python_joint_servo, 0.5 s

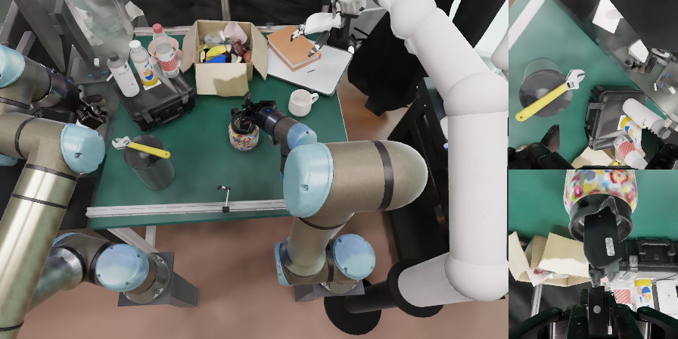R joints 91 -83 142 -210 -64 -15, 506 -42 232, 76 46 -45, -53 85 -2, 20. L joints 73 -126 113 -103 -83 39, 371 368 422, 46 0 -89, 71 60 37, 88. Camera -159 -33 1054, 46 -2 -89, -5 -100 0
right.servo_j([1.587, -1.440, 2.474, -3.660, -1.114, -0.269])
right.gripper.move(0.020)
left.servo_j([1.282, -2.201, 1.964, -1.798, -1.449, 0.681])
left.gripper.move(0.088)

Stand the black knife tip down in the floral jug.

right.servo_j([1.587, -1.397, 2.484, -3.710, -1.114, -0.268])
right.gripper.move(0.000)
